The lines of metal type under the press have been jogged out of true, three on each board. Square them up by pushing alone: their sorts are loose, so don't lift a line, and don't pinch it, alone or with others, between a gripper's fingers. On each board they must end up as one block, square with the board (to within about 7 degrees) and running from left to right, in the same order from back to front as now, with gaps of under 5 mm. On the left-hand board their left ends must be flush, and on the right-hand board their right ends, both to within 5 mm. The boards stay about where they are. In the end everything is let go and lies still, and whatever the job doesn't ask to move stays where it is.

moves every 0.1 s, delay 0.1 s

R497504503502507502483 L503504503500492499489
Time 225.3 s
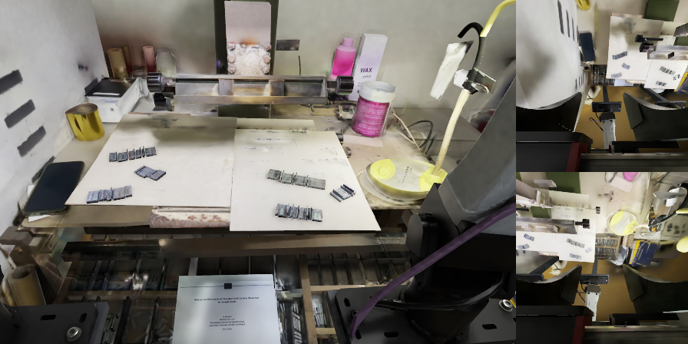C537 R552514366495590543599500511087 L421510353498589546600498509087

R495507505505515503483 L506507505500483497489
R490518502504518505472 L515517506499477495477
R488521498505520506481 L521522505499472494483
R488523496505519506472 L524526503499472493474
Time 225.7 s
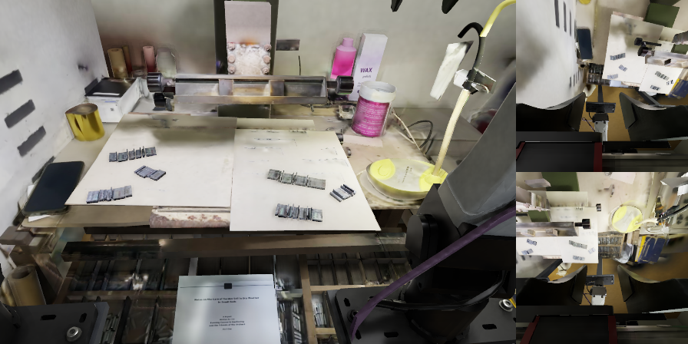C537 R549522366497592540600504499053 L426517355496591541597494523061

R488524497505518505482 L525523502501473494484
R489522499505516505490 L522520501503475494490
R489522499505515505482 L522521502503477495484
R489523499505515505482 L523523502502478495484
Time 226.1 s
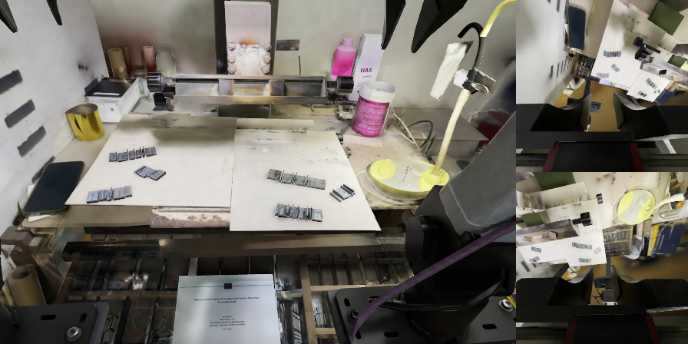C537 R545533363498593538598508485029 L435528355494593535590489543039

R487525498505515504489 L524524503501479494490
R491515500505512503500 L517515503502483496500
R491516501505511503482 L516516503502483496486
R491518500505512504482 L518521503501484497486
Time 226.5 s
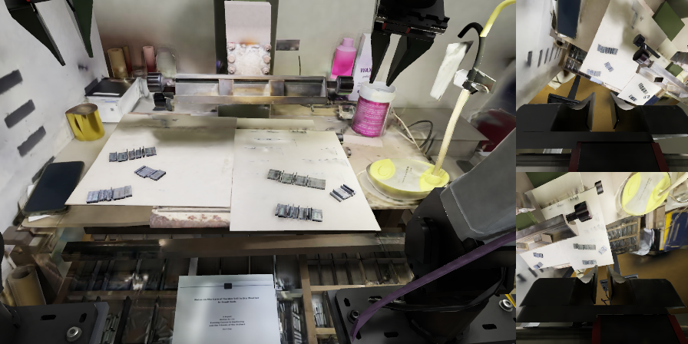C537 R542543361499593537596511475007 L442536356495595532582486556024

R489526496503512504494 L522529501498484496491
R491519498503510504500 L517522501499486497500
R491518500504511504500 L517523503498485497484
R490520500504511504500 L520528503497484496484
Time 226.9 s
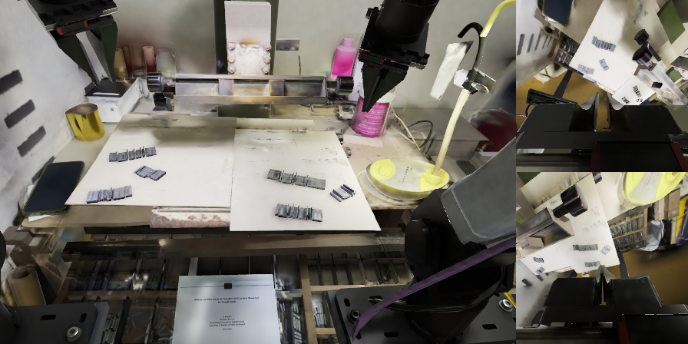C537 R538553358498594534593514466000 L449544356496596529574484565006

R489525496503512504500 L524536501495484496495
R491519499503510503500 L519530500496486497500
R492519500502511504500 L519528501496485496500
R492522500502512504500 L521529500496484495500
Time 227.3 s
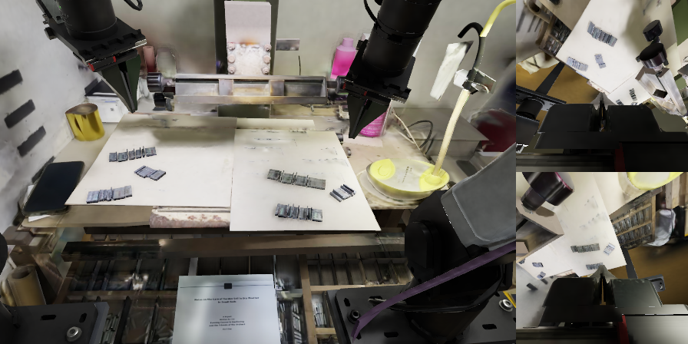C537 R535562355498595532589516458000 L456554356497597523565484574000

R491528496500512504500 L525534498494484494500
R491531495498512504500 L527538495492483493500
R492529498499512504500 L526537496492482493500
R494525500499510503500 L522531496493483493500
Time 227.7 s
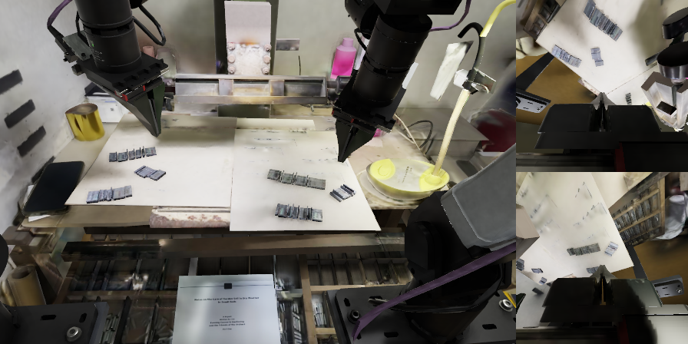C537 R533572352498596528584517449000 L463565355499599517553486584000

R498522497498507502500 L517527497494484495500
R500517496497505500500 L513524497494486496500
R502515494497503500500 L510522497494488497500
R502513494497503499500 L507519495494490498500
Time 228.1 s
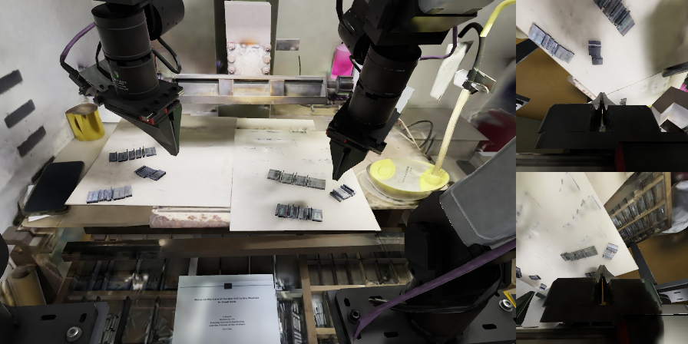C537 R533579350498597525581516444000 L467573355501599513541488590000

R502508496498502499500 L503515493495493499500
R501504498 L500512491495496500500
R501502499 L498512489495498501500
R502502499 L497512488494499501500
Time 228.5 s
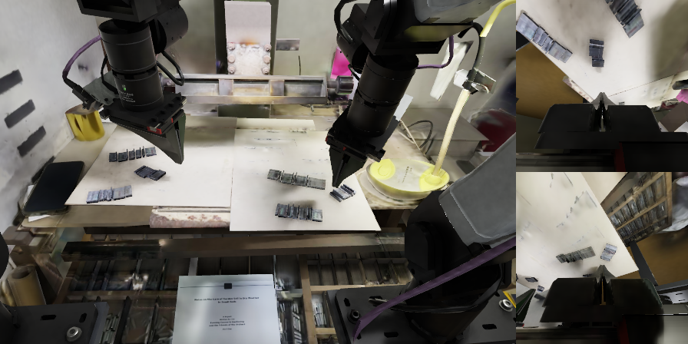C537 R533580349498597524581515444000 L468576355502599511536489592000

R502502498 L496513487494499502500
R502502498 L495512488494499502500
R502502498 L496510489494499502500
R502502498 L496507490495499502500
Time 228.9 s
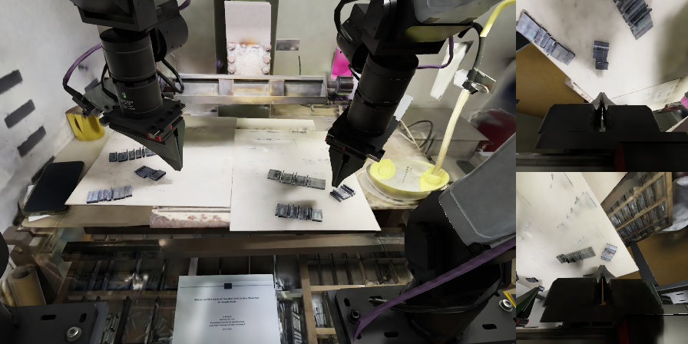C537 R533580349498597524581515443000 L467578354501600509536491593000

R501501499 L497506491495499502500
L497505491496499501500
L497505491496499501500
L497505491496499501500
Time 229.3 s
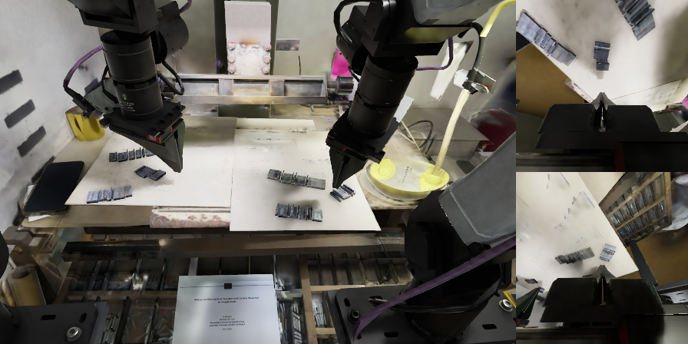C537 R533581349499597523580514442000 L467579354501600509536492593000

L497503493496499501500
L498502494496499501500
L498502494497499501500
L499500495
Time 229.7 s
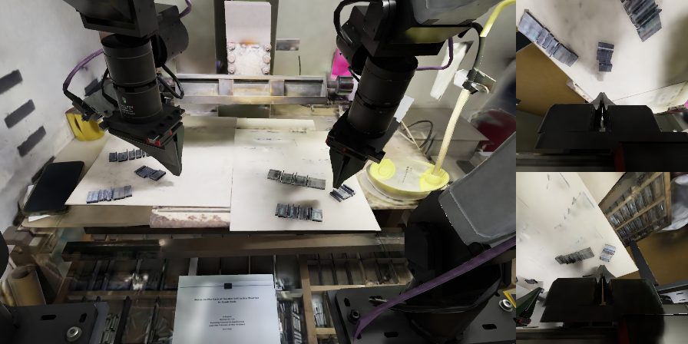C537 R533581349499597523580514442000 L467580353500600507536494593000

L499499496
L499499497
L499499498
hold
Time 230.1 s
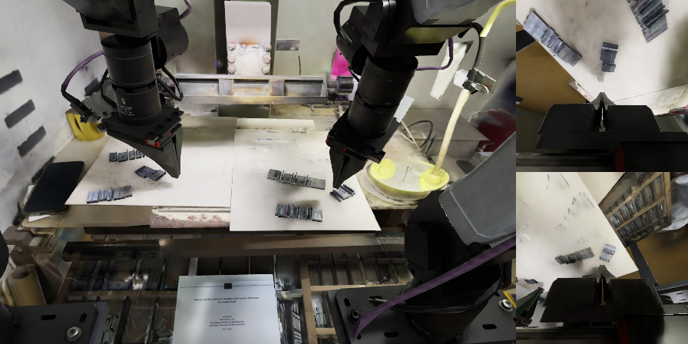C537 R533581349499597523580514442000 L466580352500600505535495593000

hold
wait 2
R510493507502496500500 L495494505502501500500
R519487514504492500500 L490488510503502500500
R528491522502493499500 L487492516501501500500
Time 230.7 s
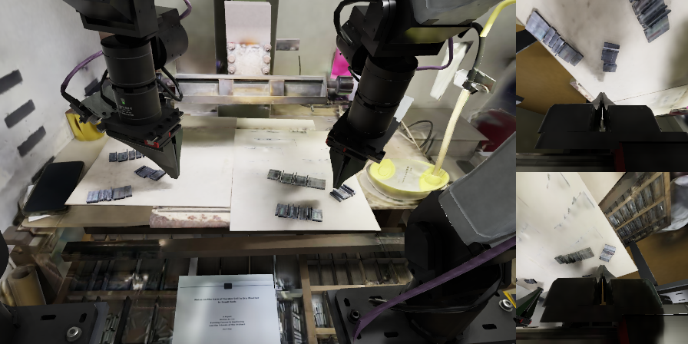C537 R536581350500597524581514443000 L466580351499600504535496593000

R530496525501494500500 L487495523500501501500
R527503522498495500500 L490500525499501501500
R520503517499495501500 L493505519
R509505514500494501500 L495509511
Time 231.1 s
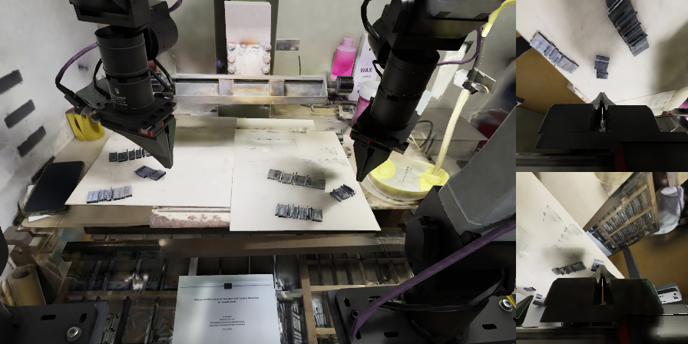C537 R546582355503598519581509442000 L462580358499600503533497594000

R502507511501494502500 L497509509499502501500
R499506508502495502500 L499507509
R499506507502496502500 L500507511
R499506505501497503500 L500506513
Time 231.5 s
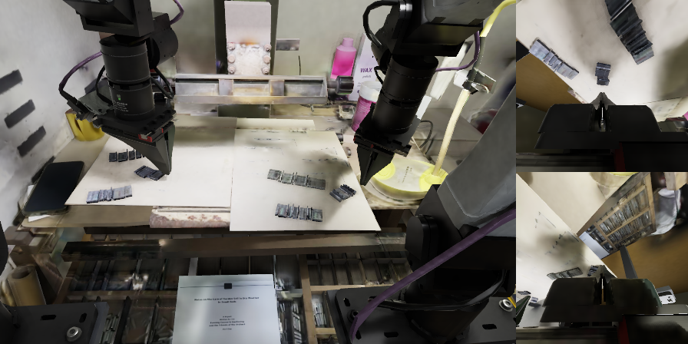C537 R547584356503598518582508444000 L461583357498600499534502594000

R499506503500498503500 L500504514503502499500
R498506500500498503500 L501504511503502500500
R498504499500498502500 L501503508502501500500
R498505497 L501504506501501500500
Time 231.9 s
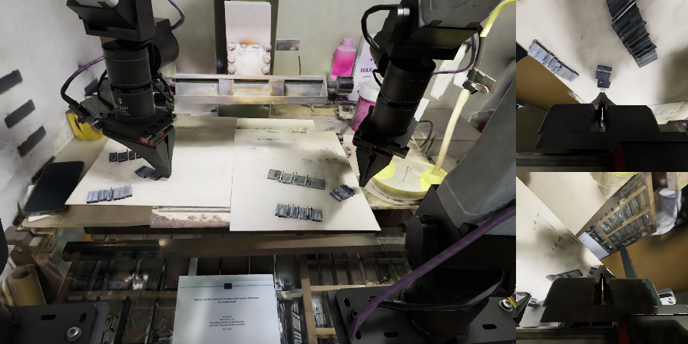C537 R546585356502599516582507444000 L461584357497600498534503594000

R498506495498498502500 L501505503
R497506494498499502500 L501506501500501500500
R497505495498499502500 L501506502
R497504496 L500506502
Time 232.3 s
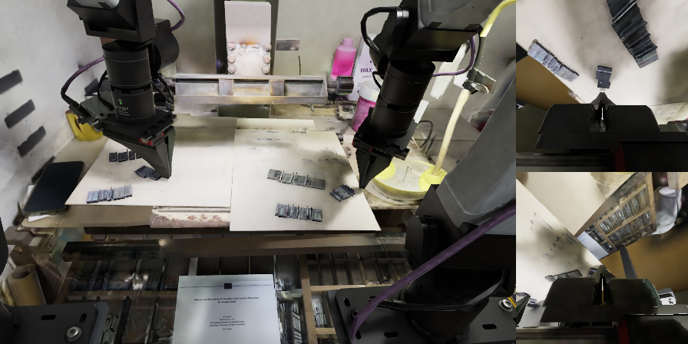C537 R546586355502599516582507444000 L461584357497600498534503594000

R498504496 L500506502
R498504496 L500505502
R498503496 L501505502
R497503496 L501505502
R497503497 L501505502
R498502498 L500503502
L500501502
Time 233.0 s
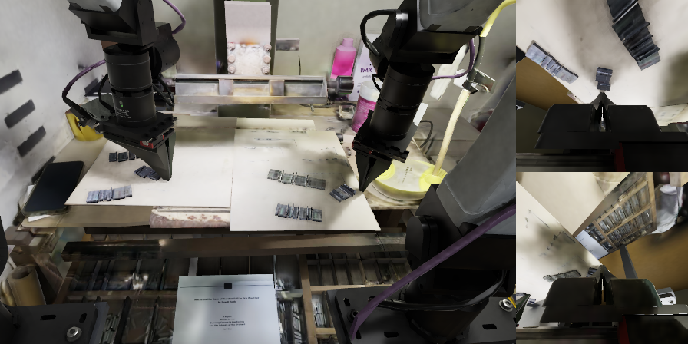C537 R546587354501599514582507444000 L461586357497600497534503594000

hold
hold
hold
hold
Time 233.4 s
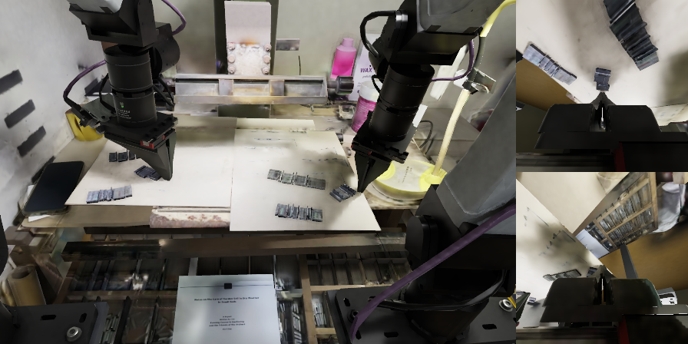C537 R546587354501599514583507444000 L461586357497600498535503594000

R496500496499499500500 L497501506502500500500
R492501491497500499500 L494501512504501499500
R489501490496501499500 L490501513504500499500
R488500490496501499500 L488501512503500499500
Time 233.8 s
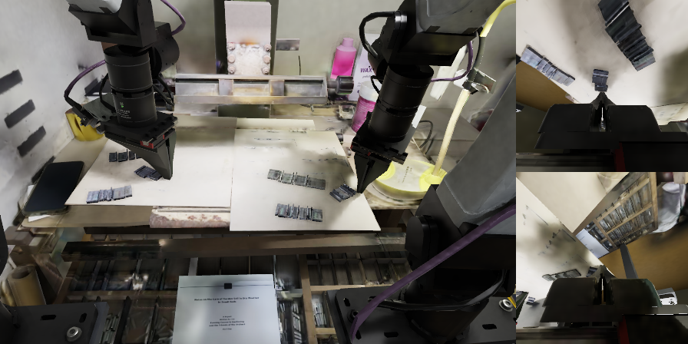C537 R544587354501599514584507446000 L460586359498600500535500594000

R488500489496503499500 L487500510
R488500488495504499500 L487500509503500500500
R487500486495504499500 L486499509
R486500484494504499500 L485499509503500500500
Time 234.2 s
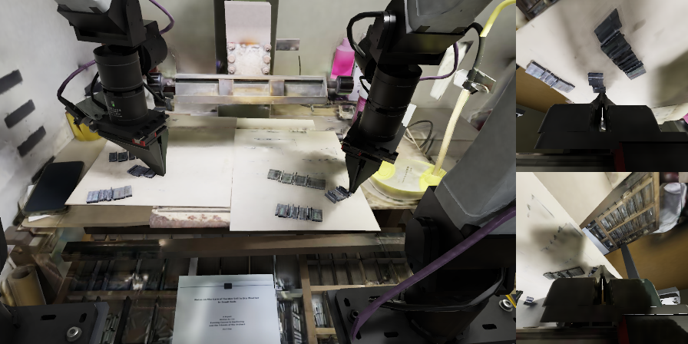C537 R541587354501599514584506446000 L457586361499600502535499594000

R487500483493504499500 L484499507
R488501482493504499500 L485499506
R492501483493504499500 L489499504
R494500484494504499500 L490499503
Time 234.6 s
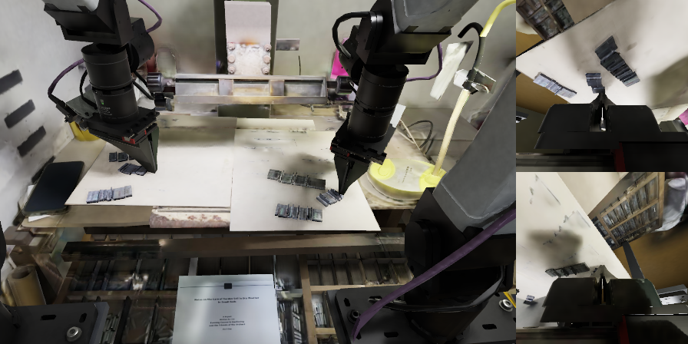C537 R537587352501599513584506446000 L453586362500600503535497594000

R493500484494504499500 L490499503
R493500484494503499500 L490499503
R491501485494503500500 L490499502
R493501487495503500500 L491499501500499501500
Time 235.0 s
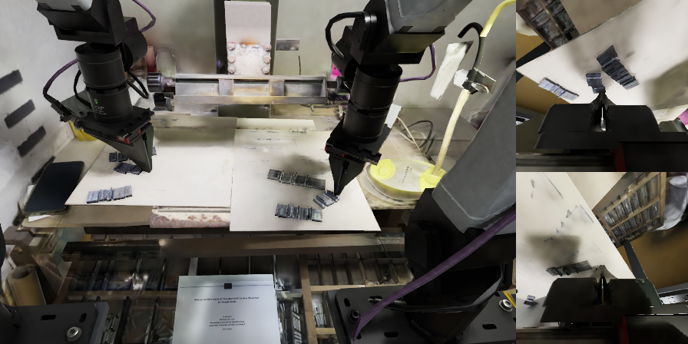C537 R535587352502599513584506446000 L451586363500600503536497593000

R495501487495503500500 L493499501
R496501487495503500500 L495499501
R497501487495503499500 L496499501
R497501487495502499500 L496499501
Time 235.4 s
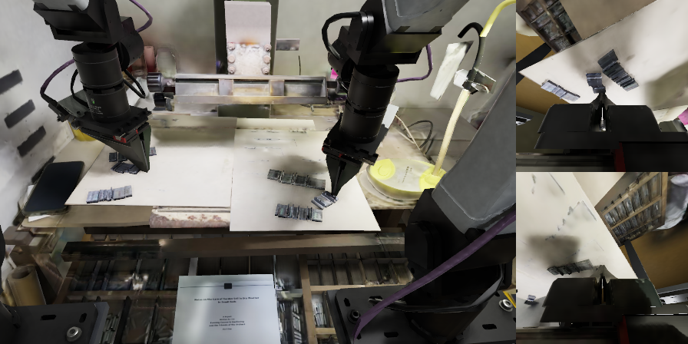C537 R534587352501599513584506446000 L450586363500600503535497593000

R498501488495502499500 L496499501
R499500488495503500500 L497499501
R499501487495503500500 L498499501
R499501488495502500500 L499499501
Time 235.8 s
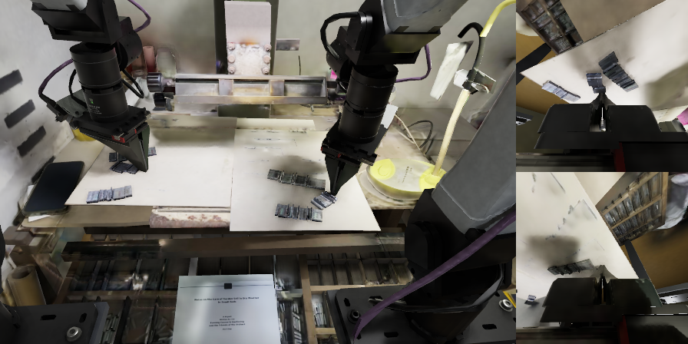C537 R534587352502599513583506445000 L450586363500600503535497594000

R499500489495501499500
R500500489495501499500
R501501490496500499500
R502500494
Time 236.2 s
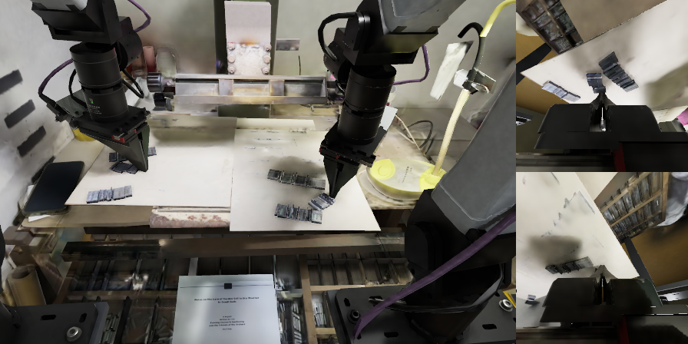C537 R533587350502600510583504444000 L450586363500600503535497594000

R502500497
R502500497
R502500497
R501500498
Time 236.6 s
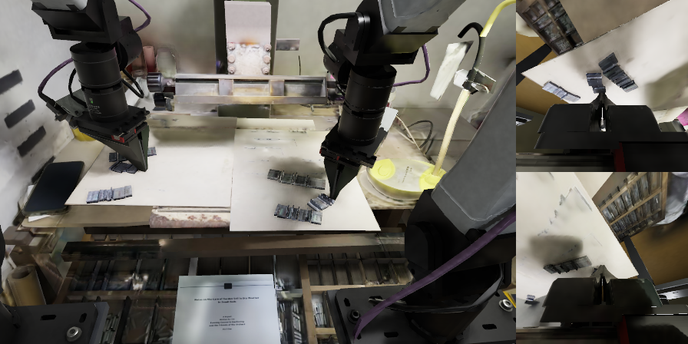C537 R533587349502600509583503444000 L449586363499600503535497594000

hold
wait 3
R502496500501500501500 L498500502501500500500
R504492501502500501500 L494500505502501500500
R502483502506502502500 L492499505
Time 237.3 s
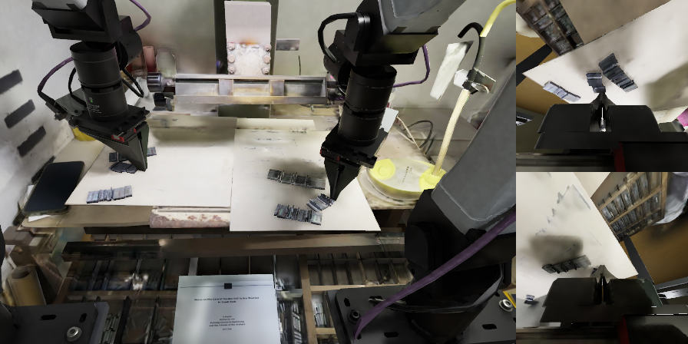C537 R533587348502600507583502444000 L449586363498600503535498594000

R499474507510504503500 L490499505502500500500
R491470510513511506500 L493500504
R484472509512518509500 L496500504
R471481504508520510500 L498500504
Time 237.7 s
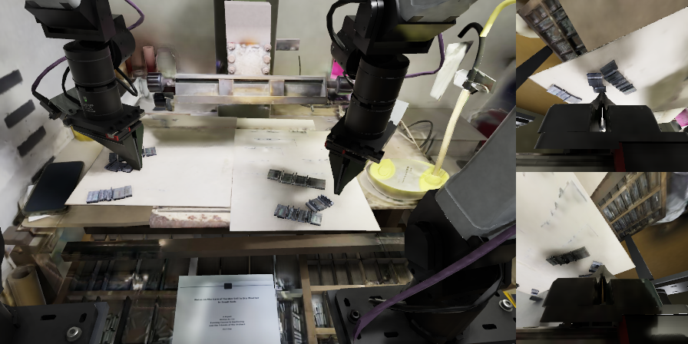C537 R533581347500599515578509438000 L447586364498600503534497594000

R461488499505520510500 L498500504
R455492497503518509500 L498500504
R455494497502517509500 L498500503
R455494497502516509500 L499500503
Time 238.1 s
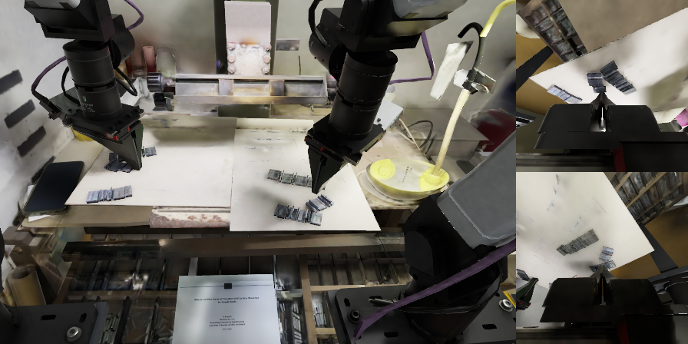C537 R521580343496599514569513429000 L446586364498600503534497594000

R455496497501515508500 L500500503
R465496500501513507500 L500500503
R469502504500512505500 L500500503
R471505507499511504500 L500500502
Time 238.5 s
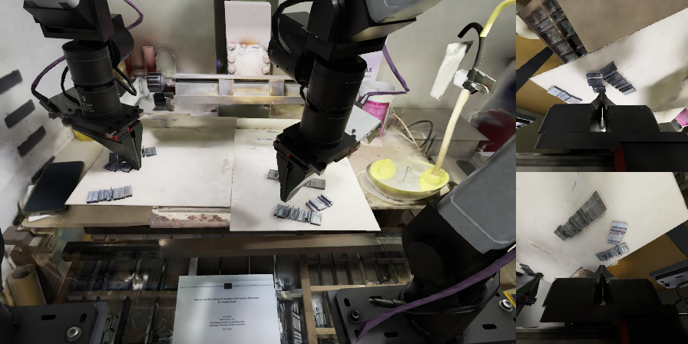C537 R511580338494599512562513422000 L446586364498600504535497594000

R471506509499510503500
R473501514502508504500
R477499520505506506500
R478499524507504506500
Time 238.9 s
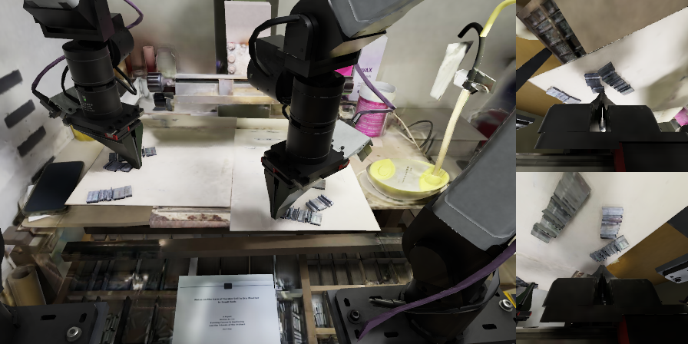C537 R509585335499600504557504418000 L446586365498600505535496594000

R479499524507503507500
R481500523507502506500
R482500522506501506500
R485500519505501504500
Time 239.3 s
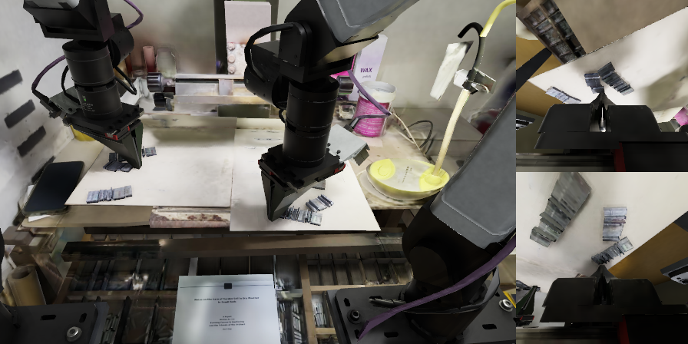C537 R508587336499600504555504417000 L446586365498600505535496594000

R488499517505501503500
R490499515505501502500
R490499515505501502500
R490499515504501503500
R490499515504501503500
R489499515504501503500
R489499514504500502500
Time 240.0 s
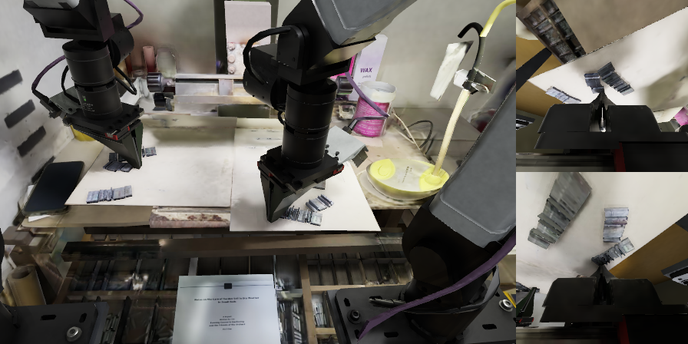C537 R508588335499600503555503417000 L446586365498600505535496594000

R489499514504500503500
R490498514505501503500
R491498514505501503500
R491498514505501503500
